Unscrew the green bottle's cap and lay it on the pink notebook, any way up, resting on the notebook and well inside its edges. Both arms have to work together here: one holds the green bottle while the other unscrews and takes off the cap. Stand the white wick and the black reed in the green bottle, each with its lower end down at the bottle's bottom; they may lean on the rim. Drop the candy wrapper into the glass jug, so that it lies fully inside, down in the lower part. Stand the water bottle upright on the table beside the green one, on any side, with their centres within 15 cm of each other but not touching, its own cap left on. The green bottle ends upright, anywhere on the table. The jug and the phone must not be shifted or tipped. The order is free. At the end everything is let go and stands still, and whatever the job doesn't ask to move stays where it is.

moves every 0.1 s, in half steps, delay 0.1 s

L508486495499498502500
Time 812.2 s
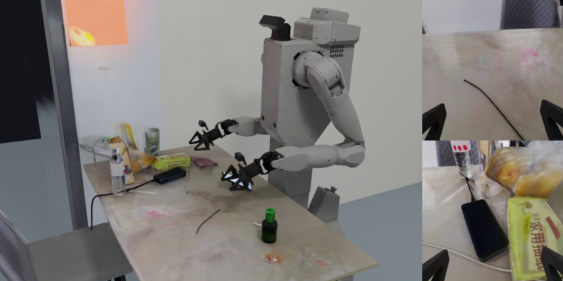C520 R475692754413538469466500594089e626679803 L514692639412536468465499594090e662680701

L519476488
L555468467496492505500
L589472447495488507500
L617494436495486507500e593448506
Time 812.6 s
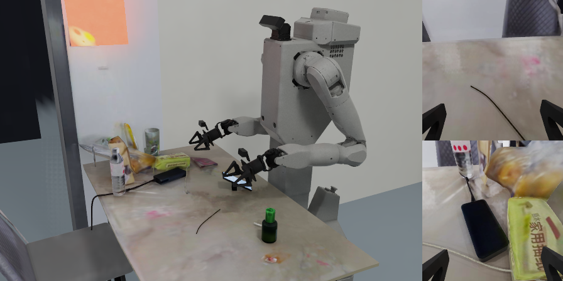C520 R475692754413538469466500594089e626679803 L519685635412531465463500593090e665678701

L622504438497488508500e595442509
L625512437496490505500
L626514433494488504500
L620532439495486507500
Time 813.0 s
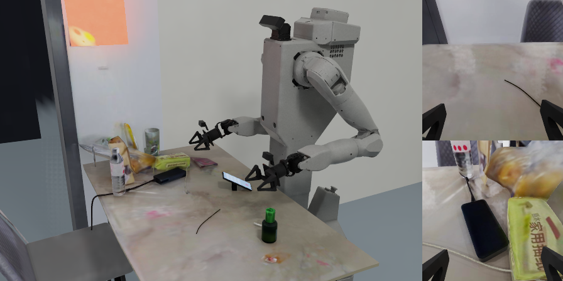C520 R475692754413538469466500594089e626679803 L542683620413524457456501590090e681668702

L617548440497486508500
L599582449498486506500
L581596459495486507500e494496534
L551596478498488506500e479510529
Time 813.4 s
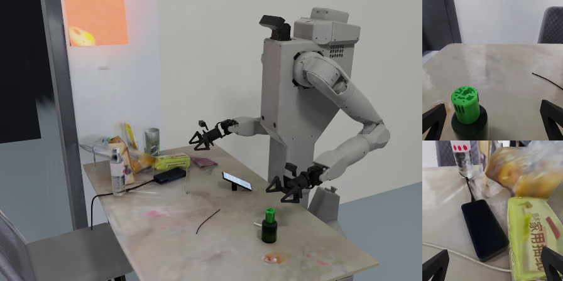C520 R475692754413538469466500594089e626679803 L562692609415516449449501586090e688662707

L528584487498488506500
L513554494499494504500
L509534493
L509514493
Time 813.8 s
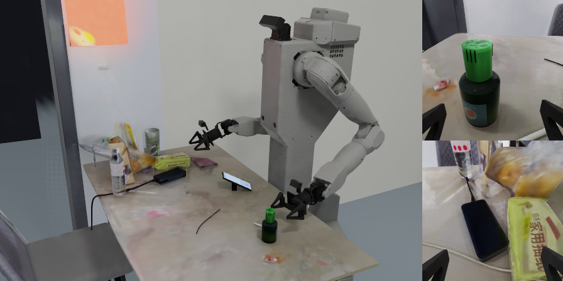C520 R475692754413538469466500594089e626679803 L566707608418513445444499583090e684664711

L508506495
L510504497
L510502497
L507504498
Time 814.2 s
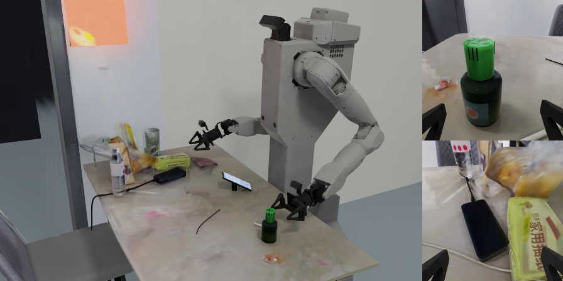C520 R475692754413538469466500594089e626679803 L566707607418513445444500583090e684665711

L505502498
hold
hold
hold
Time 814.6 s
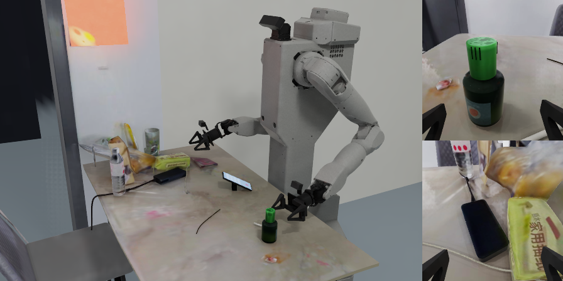C520 R475692754413538469466500594089e626679803 L567708607418512444444500583090e683665710

hold
L490512488
L482524474499498502500
L467534461
L459528460
L464522466e477526453
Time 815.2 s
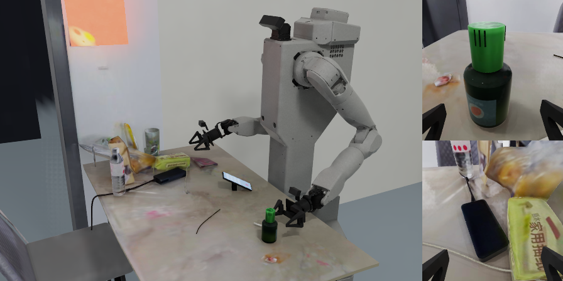C520 R475692754413538469466500594089e626679803 L564714602418513444443499582090e680669707

L469518474e483520460
L475514480
L479512482
L481510487
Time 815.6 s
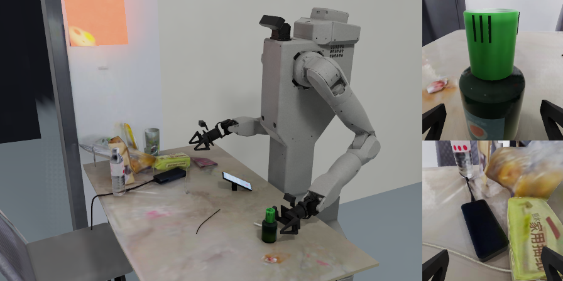C520 R475692754413538469466500594089e626679803 L558717597418512444444500583090e676673700

L483508488
L488506491
L488506491
L488506493
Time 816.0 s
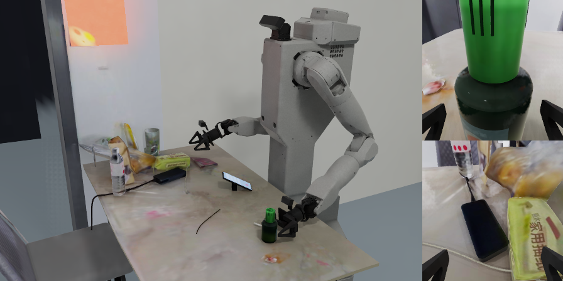C520 R475692754413538469466500594089e626679803 L556719595418512444443500582090e673675698

L486506493
L489504494
L495502496500500500460e502500488
L498502499500500500460e506498489
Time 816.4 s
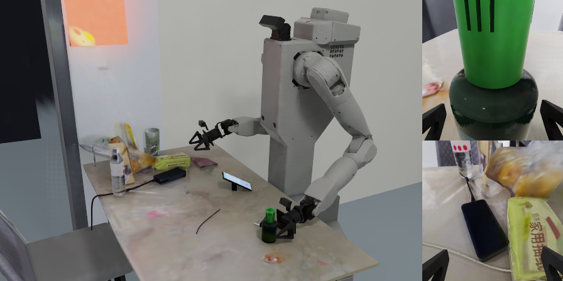C520 R475692754413538469466500594089e626679803 L554720594418512444443499582082e671676697

L498500499500500500460
L501498498500500500460
L500500500500500500460
L500500500500500500460
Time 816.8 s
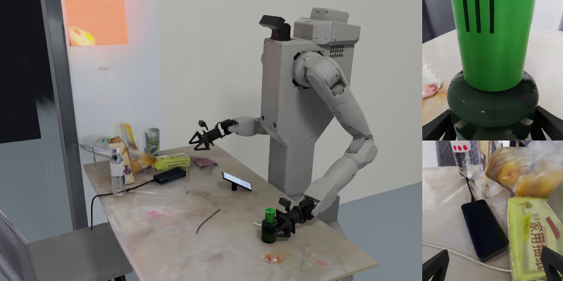C520 R475692754413538469466500594089e626679803 L553720594418512444443500582062e672676695

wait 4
L499484502
L497466503
L474454525500512500490
L449450546499520502490
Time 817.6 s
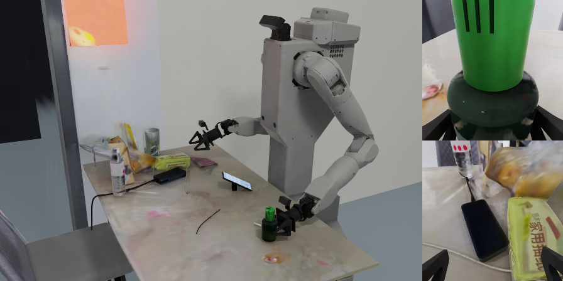C520 R475692754413538469466500594089e625679803 L553717595418513444444500583062e673675695

Re494500517 L422466570497532501490
Re493500519 L404478584497538501490
L398486589497540501490
L398484582497538503490
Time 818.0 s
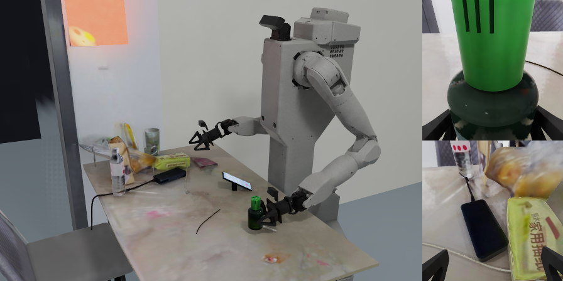C520 R474692754413538469466500594089e625679805 L539714611408514464464499593062e674675691

L398486582497538503490
L400488583497538501490
R502500482500496500500 L398488582497538501490
R507500464500492500500 L398486582497538503490
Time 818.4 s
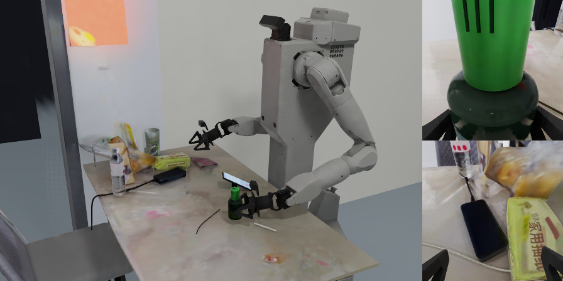C520 R475692754413538469466500594089e624680805 L519713630401514491491499600062e667678682

R513502424501482498495 L397486580499538504490
R513502398503474499495 L396486582499538504490
R514500378500468500492e449518511 L395486579497538503490
R514498380502470501495 L395484579497538503490
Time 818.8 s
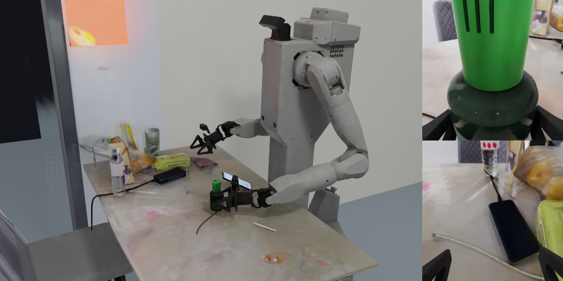C520 R478693737419539457453501588083e621681805 L500713649403513519519499598062e654683672

R511502381504470499493 L403484569499534504490
R513500377502470501495 L412486562499530504490
R510498378502470501493 L430494547499524504490
R511500381502470501495 L443500535497518501490
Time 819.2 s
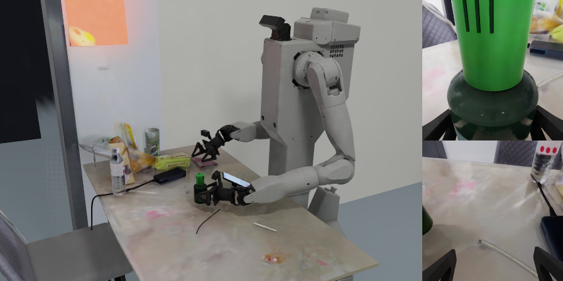C520 R483693711431541440435501576074e609685804 L483713665410513542542499591062e637686666

R509498388502472501494 L460512524499512502490
R508498396502474501500 L469522521499510502490
R505498417502480501500 L481524510
R501498432502484501500 L489520507
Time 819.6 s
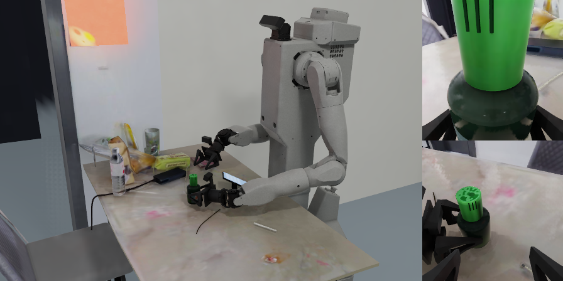C520 R487694688444541428421501562067e597688799 L477718669414514549550500587062e628687663

R501498456502490501500 L495510502
R499500472502494501500 L495506502
R500500487 L495502502
R499504496
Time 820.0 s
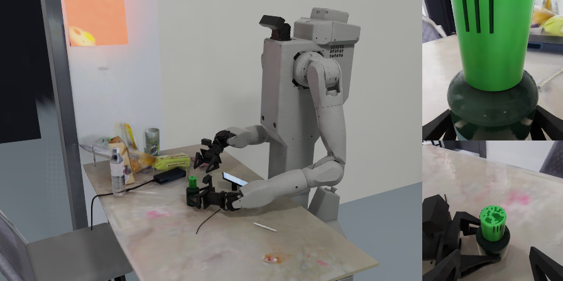C520 R487693680449542425417500556067e591689796 L476720669414513550550501586062e627687664

hold
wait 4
R493508489
R485514477
R474522465
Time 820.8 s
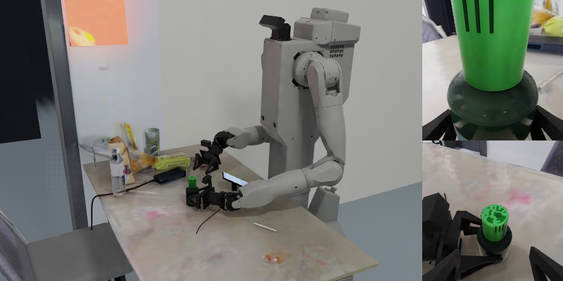C520 R486695679449543425417500556067e590689795 L476720670414513550550500586062e626687664

R472520460
R474518465
R480512472
R485510477
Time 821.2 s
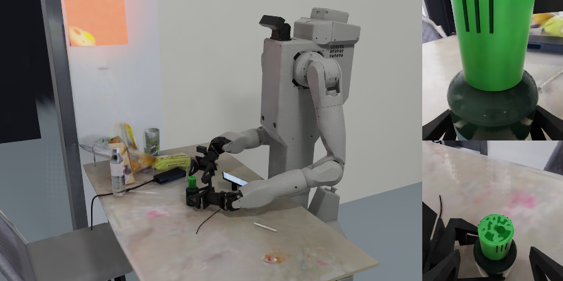C520 R481700672450543425417500556067e586690789 L476720670414513550550501586062e626687664

R487508483
R488506485
R490506486
R493504489
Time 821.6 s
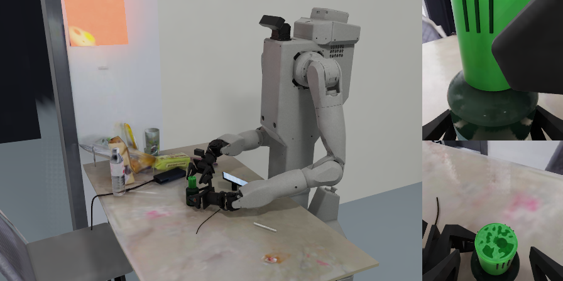C520 R479702669450543425417501556067e583690786 L476720670414513550550501586062e626687664

R493504489
R493504489
R493504491
R496500494497500501460
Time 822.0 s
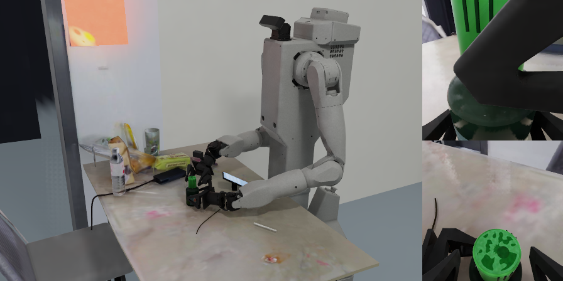C520 R478703667450543425417501555067e582690784 L476720670414513550550501586062e626687664

R499500497497500501460
R500500500500500500460
R500502500500500500464
R498500499500500500464
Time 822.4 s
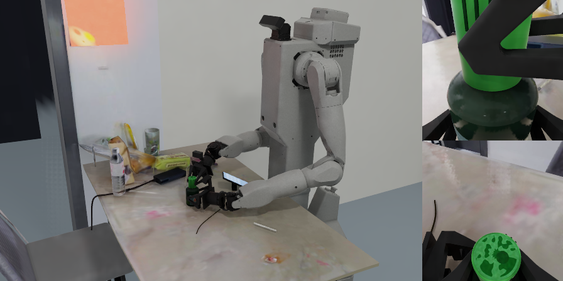C520 R477703666450542424417500555037e582690784 L476720670414513550550501586062e626687664

R500500500500502500464
hold
Re494500506
Re494500506
hold
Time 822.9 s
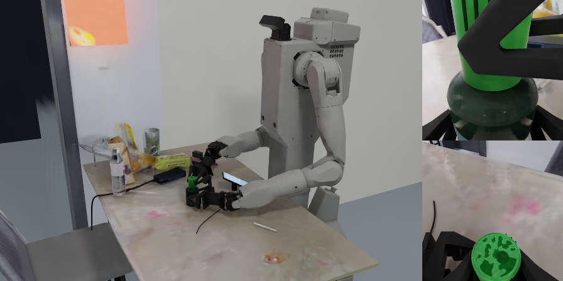C520 R477703666449542425417500556037e582690784 L476720669414513550550501587062e626687664

hold
hold
R500500500500488500490 L502500501500506500490
R503500499500478500490 L502500501500512500490
R501498498500468500490 L501500503500516500490
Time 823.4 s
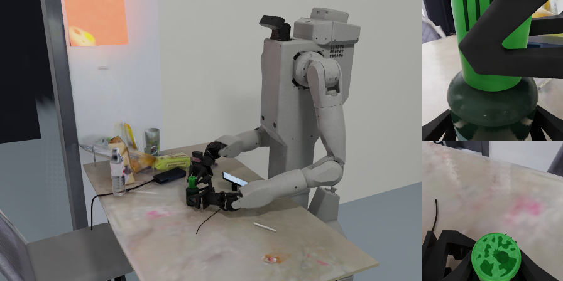C520 R477703666453542423415500552037e579689786 L476720670415512551552500585062e625687663

R501500498500464500490 L499500502500518500490
R501502498500460500490 L499500502500518500490
R500502500501462503490 L500500500500518500490
R499502502501462503490 L500500500500518500490
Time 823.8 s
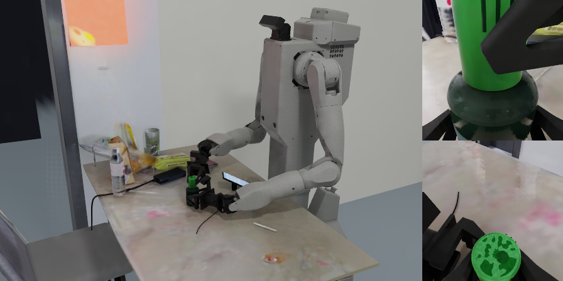C520 R478703666475542413404501528037e565688794 L476720670422512562562500578062e622686659

R497500501502462501490 L500500500500518500490
R497502501502462501490 L500500500498516499490
R497500501502464501490 L499500497498516499490
R497500501500464500490 L501500498500516500490
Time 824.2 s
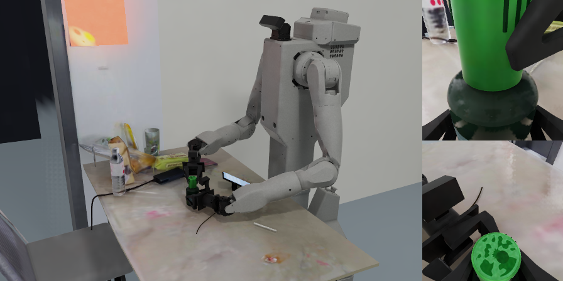C520 R479703666500542409400500500037e550684798 L477720670430513571571500570062e617685654

R496498499500464500490 L499500497500516500490
R496500499502462501490 L499500497499516502490
R496500499501464503490 L499500497499516502490
R494498498501464503490 L499500497500516500490
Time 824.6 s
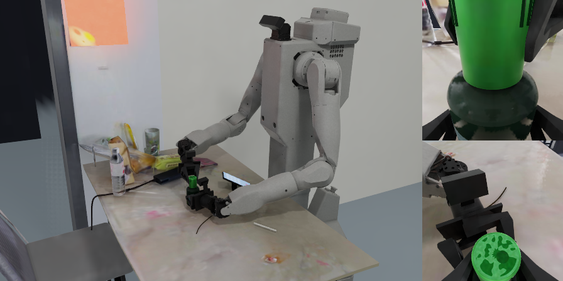C520 R480703666526542413404500472037e537679796 L477720671440512579579500561062e612684651

R494496498500464500490 L499500497500516500490
R494498498502468501490 L499500497500514500490
R493498495502472501490 L498500495500512500490
R493492495499486502490 L498498495500506500490
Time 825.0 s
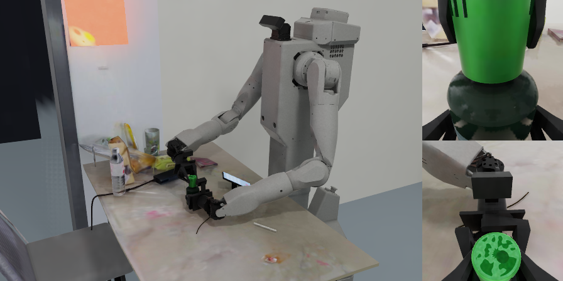C520 R480702667548542423415500448037e526673791 L477720671449513585586500551062e607682649

R493488495 L498498495
R499488497500500500490 L499500496
R501492498
R499496497
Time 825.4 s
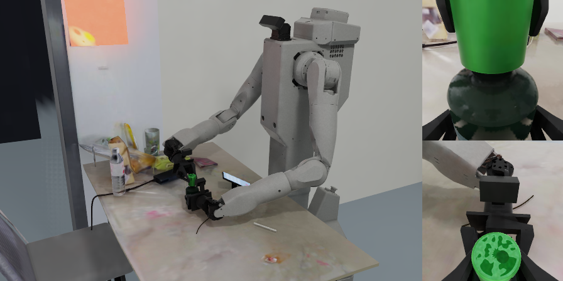C520 R480700667551542425417500444037e523672789 L477720671451513586587500550062e605682648

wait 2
R498480499
R498462499
R501458515497504501490
R501466532499508502490
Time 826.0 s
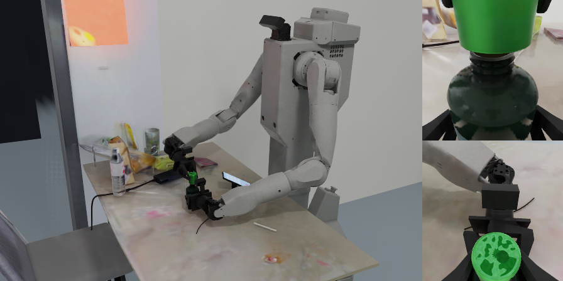C520 R481696666552542425418500443037e524671791 L477720671451513586587500549062e605682648

R503496580500516500490 L500498500500500500524
R507526617503522499490 L500498500500500500524
R513542634503522497490 L500500500500500500521
R513536594504514499490
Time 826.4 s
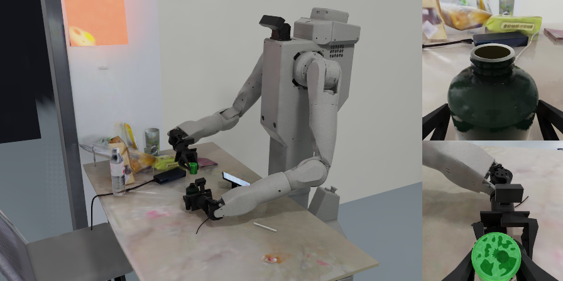C520 R481693681543541420412499452037e529673805 L477720671451513586587500549083e605682648

R514526586503514499490
R508506554497512501490
R511510574498514499490
R503522567503512499490
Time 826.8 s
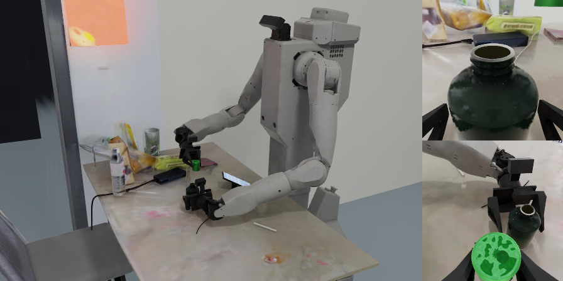C520 R483696696536541416408499461037e538674821 L477720671451513586587500549085e605682648

R512522583503514499490
R507516564502512501490
R513512577500514500490 L511492483
R510520565503512499490 L511494483
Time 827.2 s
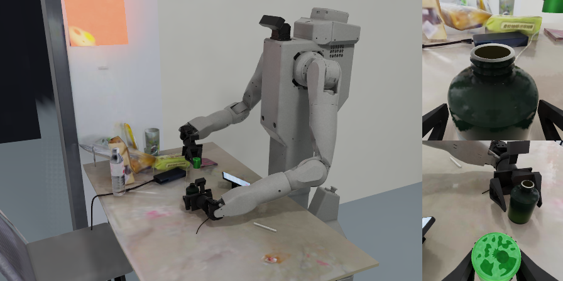C520 R484698710528541413405499469037e546672833 L477720671451512586587500549085e605682648

R511520581503514499490 L517490470
R508518565500512500490 L513494477
R513516575500512500490e553482553 L537486445497498497500
R512518566503512499490 L531488456
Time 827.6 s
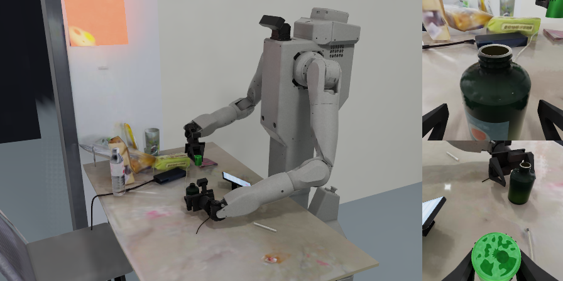C520 R485701724521541411403499477037e554668845 L479717666450512586587501550085e608681645

R513516577501514498490 L549484428495498496500
R515518565501510498490 L535494451
R511520576503514499490 L550492437491494490500
R508516567502514501490 L536500458491494488500
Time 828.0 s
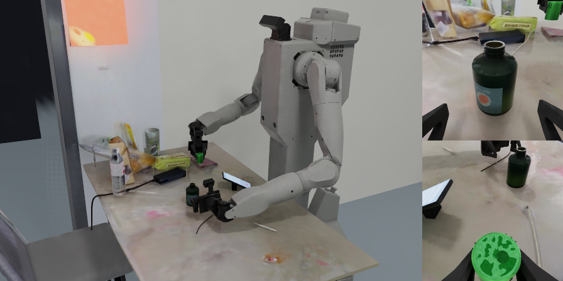C520 R486703738513541410401500485037e563664854 L486714654449516584585500552085e615679639

R513516575500514500490 L557500438488492487500
R514518567501510498490 L541506451491494490500
R516522574503512499490 L555496437488492487492
R510514565503512499490 L538502454491494488492
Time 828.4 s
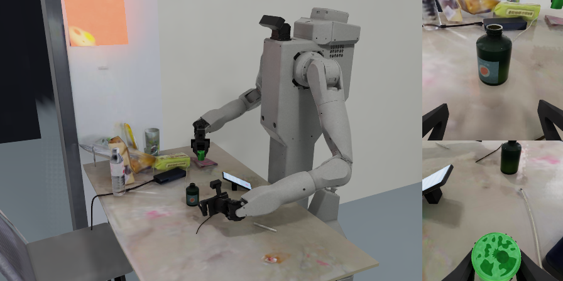C520 R487705751506541409400500494037e571658862 L495713643446526580582497557083e625676633

R511516576501514498490 L554496439486492486500
R512516568501512498490 L540504455489494490500
R515522576501514498490 L557498438488492487500
R512518562501512498490 L540504455491494488500
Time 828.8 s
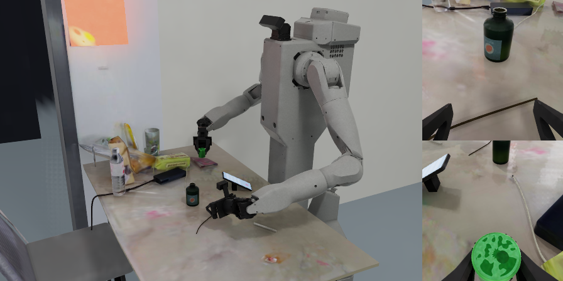C520 R488706765498541409400500502037e578652868 L503712632444536574578496562076e634671627

R511520574503514499490 L554500439488492487500
R511516559503512499490 L539502457491494490500
R510516565501512498490e543484511 L555498437486492486493
R513518569501512498490e546486508 L572500411482488479493
